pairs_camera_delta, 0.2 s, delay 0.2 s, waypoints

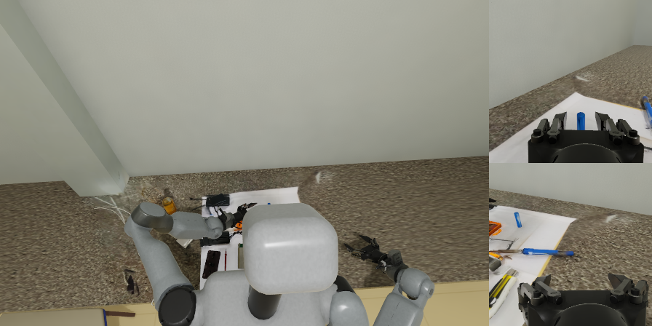R 496 354 1112, -30 -19 93, 91 -35 23, 89. L 74 235 1296, 78 -27 56, 59 61 -53, 46. Camera 1248, -3 -65 -76

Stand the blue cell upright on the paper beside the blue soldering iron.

L: position x=+1 y=-1 z=-2 rotation rx=+0.0 ry=-0.4 rz=+0.1
